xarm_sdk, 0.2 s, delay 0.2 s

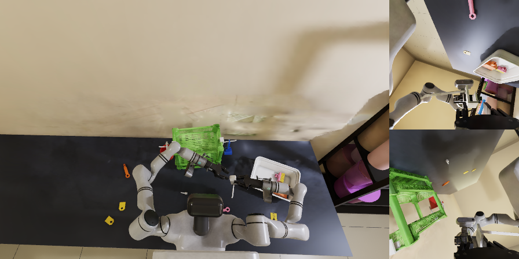R 258 -197 326, 17 98 -4, -91 17 39, 23. L 280 -136 348, -32 -88 -34, 90 -17 -39, 39. Camera -126 14 1422, 54 2 -84, 3 -100 -1
right.set_servo_cartesian([257.9, -196.8, 325.9, 95.8, 67.2, 175.3])
right.set_gripper_position(306)
left.set_servo_cartesian([279.6, -135.9, 348.4, -131.1, 58.4, 123.4])
left.set_gripper_position(513)

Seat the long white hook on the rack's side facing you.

right.set_servo_cartesian([257.7, -196.7, 326.1, 95.8, 67.3, 175.5])
right.set_gripper_position(0)
left.set_servo_cartesian([275.4, -146.0, 344.1, -131.2, 58.3, 123.2])
left.set_gripper_position(514)
